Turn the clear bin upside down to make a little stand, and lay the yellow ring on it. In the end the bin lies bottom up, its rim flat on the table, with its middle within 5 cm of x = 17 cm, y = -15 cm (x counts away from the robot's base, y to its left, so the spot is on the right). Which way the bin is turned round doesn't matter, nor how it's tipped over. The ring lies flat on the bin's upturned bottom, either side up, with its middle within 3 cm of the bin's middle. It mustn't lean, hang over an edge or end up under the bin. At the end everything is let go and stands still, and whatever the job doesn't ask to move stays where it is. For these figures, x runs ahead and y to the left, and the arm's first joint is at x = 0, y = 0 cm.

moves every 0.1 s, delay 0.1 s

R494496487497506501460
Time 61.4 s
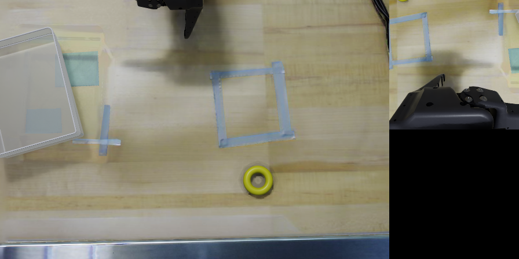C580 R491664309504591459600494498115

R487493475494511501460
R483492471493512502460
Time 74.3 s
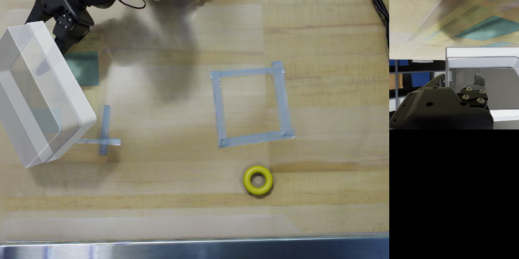C580 R442666304422537450446501584048

R518512511511500482513
R518512510511500483500
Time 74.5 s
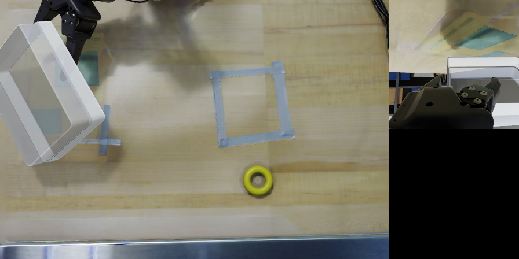C580 R446668307429554455447501585066

R518513511510500484500
R519514512510500484500
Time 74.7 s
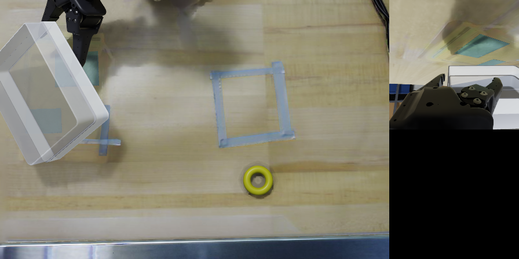C580 R449670309435564459448501585066

R520513511510500485500
R520511511509500485500
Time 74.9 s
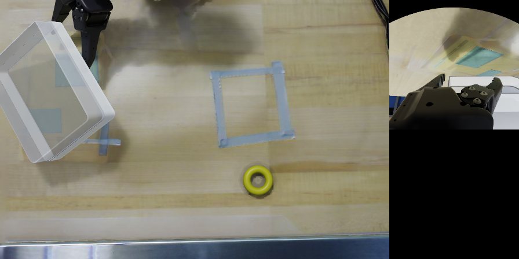C580 R452672310440571463448500585066

R520510512509500485500
R513506507506500491500
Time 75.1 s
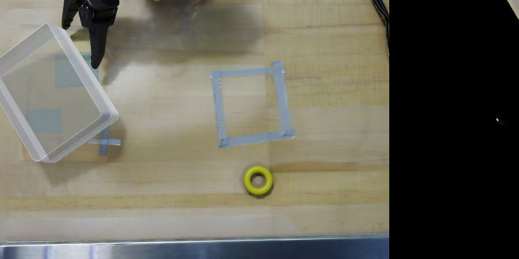C580 R455673313447578467448500585066

R511502507504499494500
R514500509505500493500
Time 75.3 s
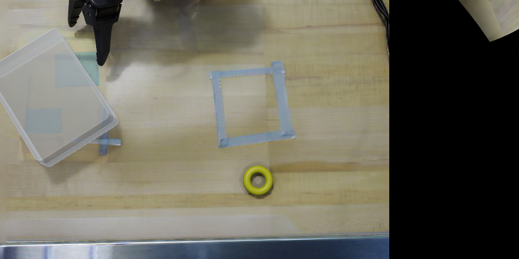C580 R457674314451582470448500585066

R513500508504500493500
R511494506503500495500
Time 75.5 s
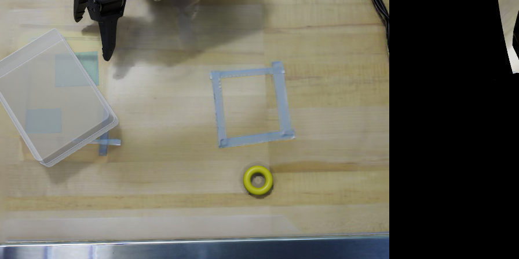C580 R460673316455585472448500585066

R510488506502500497500
R505491503
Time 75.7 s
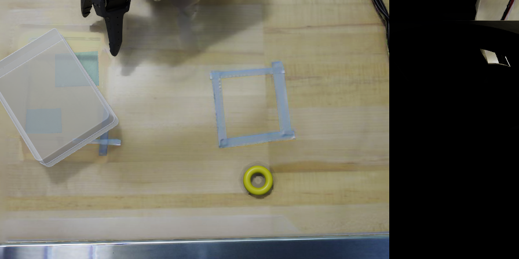C580 R462671317457586474448500585066

R502498502
R502501501
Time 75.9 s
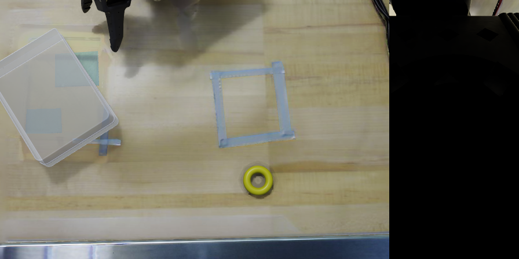C580 R462670317456586473448500586066

R502501501
R502502501
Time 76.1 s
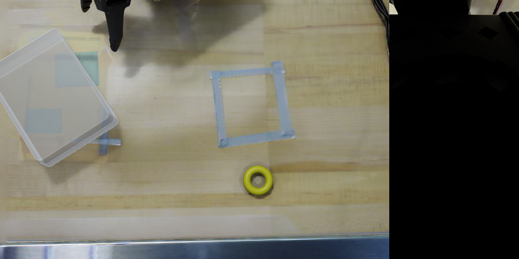C580 R462669317456586473448500586066

R502503501
R502502501
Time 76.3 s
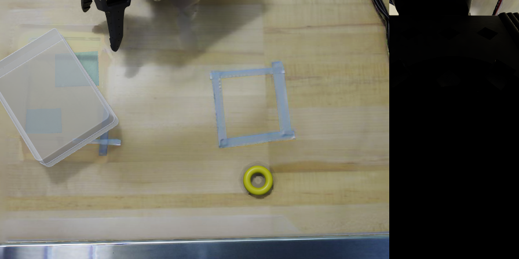C580 R462669317457586474448500586066

R501501501
R501501500
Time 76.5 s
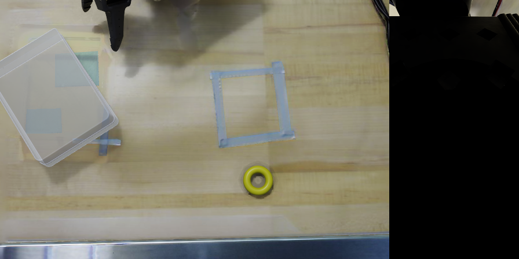C580 R463670317457586474448500586066

hold
hold
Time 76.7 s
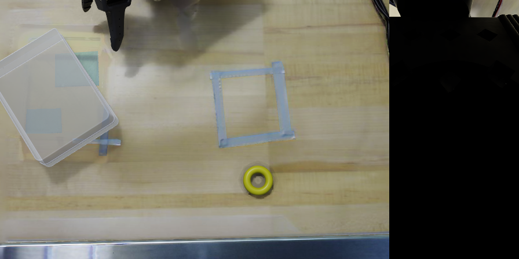C580 R463670317457586474448500585066

R507499493500492500488
R514497486501483499488
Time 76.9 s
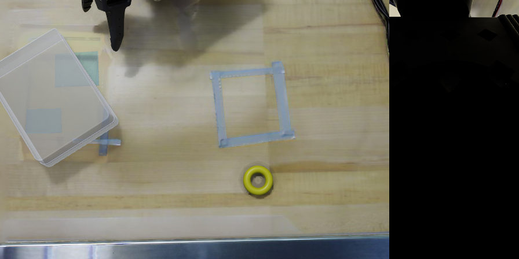C580 R463670317458586473446500584063

R516496483500480499491
R515496484500481500500
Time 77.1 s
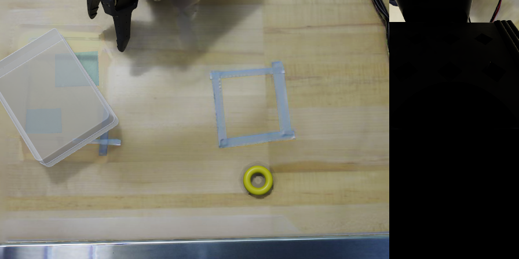C580 R467669313463587467434500575055

R516496484501481499500
R517496484501480499500
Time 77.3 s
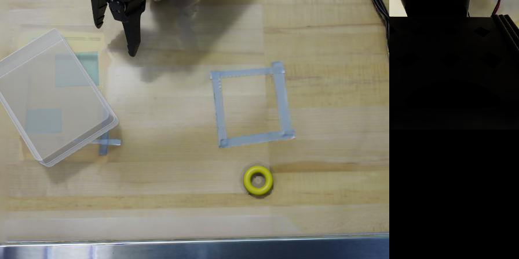C580 R469669311467587464427500568055

R517496484501480499500
R517496483500481499500
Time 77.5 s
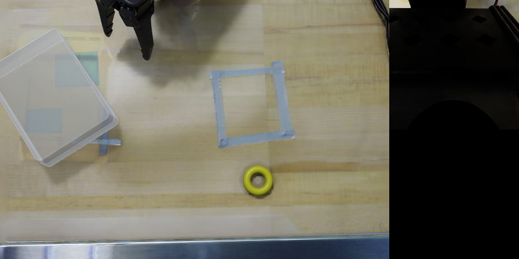C580 R473668308473588461418500557055

R518496481500481499500
R519496481501480500500
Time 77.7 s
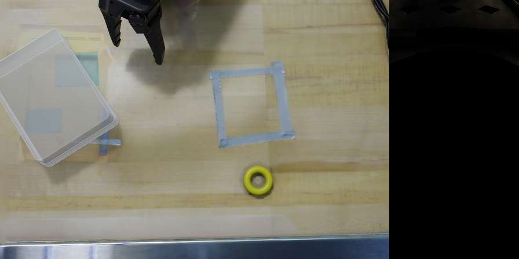C580 R478667303481588457409500541055

R520497479501480500500
R521498478501481500500
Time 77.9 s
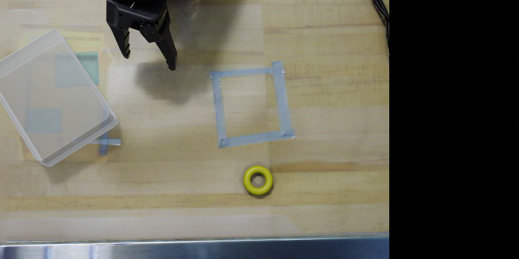C580 R482667299487589456404500527055

R523500476501482499500
R525501475500482500500
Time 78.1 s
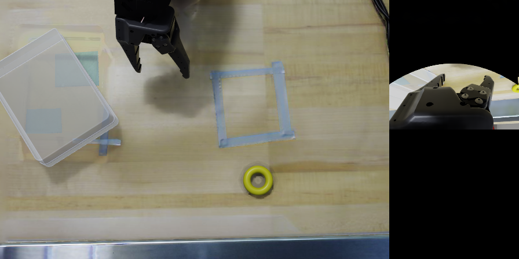C580 R485667296492589456401499517055

R525502475501484500500
R524502474501486500500
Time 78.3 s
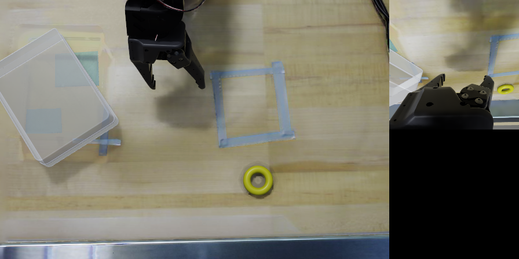C580 R490667291498590456400499504055

R525503474500488500500
R525503474500489500500
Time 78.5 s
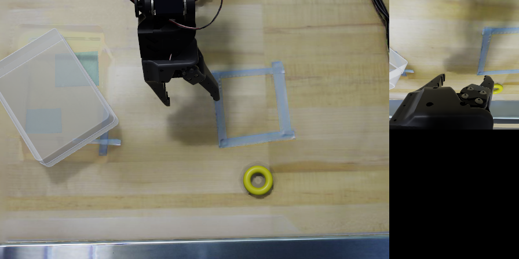C580 R495668286502590456400499494055

R525504475501490500500
R526503474500491500500
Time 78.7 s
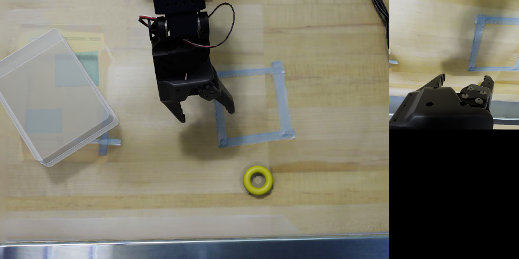C580 R501669280506590458401499484055

R524503476500493499500
R519503480501495500500
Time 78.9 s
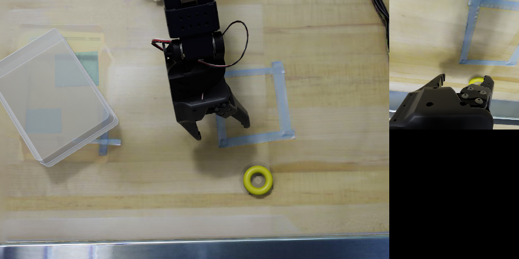C580 R505669275508590457402499480055

R516503485501496500500
R510501492
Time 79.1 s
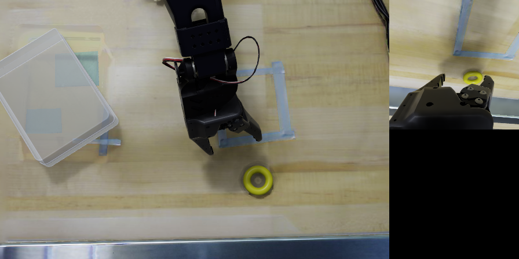C580 R508669271510590457403499476055

R508501494501498500500
R509501492
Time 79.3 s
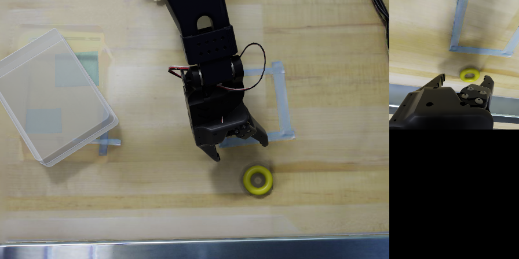C580 R510670270510590458403499475055

R509502493501498500500
R508502494
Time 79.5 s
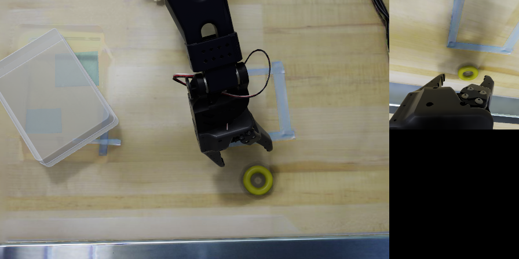C580 R512670268511590458404499473055

R507502495
R507502496501499500500
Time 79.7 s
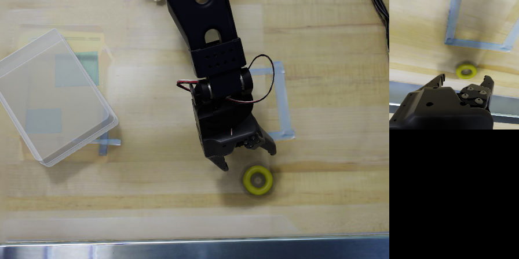C580 R513670267511590458404499472055

R507501496
R507501495500499500500
